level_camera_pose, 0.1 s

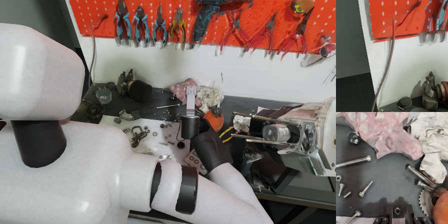R 97 738 661, 9 68 72, 99 -1 -11, 21. L -457 556 725, 40 27 88, 91 2 -42, 70. Camera 769, 0 72 69, 100 0 0
R524685415509568572599499489021 L386639431540527588591502458070

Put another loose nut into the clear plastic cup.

R524687416508569572599500489020
